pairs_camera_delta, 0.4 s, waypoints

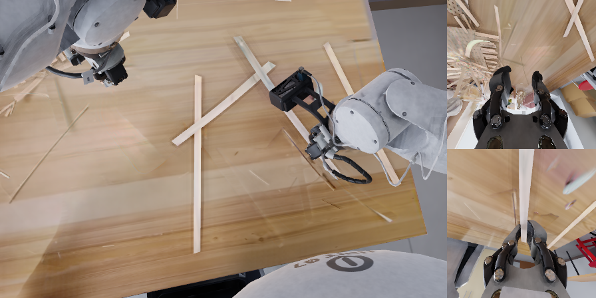R 167 -7 878, -18 17 97, 76 -60 25, 12. L -178 -119 710, -17 17 97, 66 75 -1, 40. Camera 857, 18 -17 -97

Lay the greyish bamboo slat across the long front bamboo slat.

R: position x=-9 y=-1 z=+12 rotation rx=+0.6 ry=-0.7 rz=-3.1 grip=-12 | L: position x=+0 y=+0 z=+0 rotation rx=+0.0 ry=-0.1 rz=+0.1 grip=+1
